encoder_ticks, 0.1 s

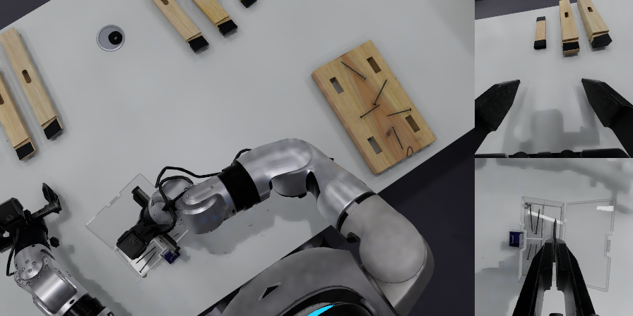R joints -61 -6 64 3 14 62 39, 235 125 50, 4 51 -86, 97 19 16, 2. L joints -25 27 7 28 -5 30 -20, 415 278 32, 84 -1 -53, -8 -99 -10, 85. Camera 142 -9 773, 14 -10 -98, -58 -81 0
1351,1980,2771,2078,2202,2751,2493,2,1759,2359,2131,2367,1989,2385,1826,85

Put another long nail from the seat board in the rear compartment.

1373,1985,2788,2113,2191,2706,2483,0,1759,2359,2131,2367,1989,2385,1826,85
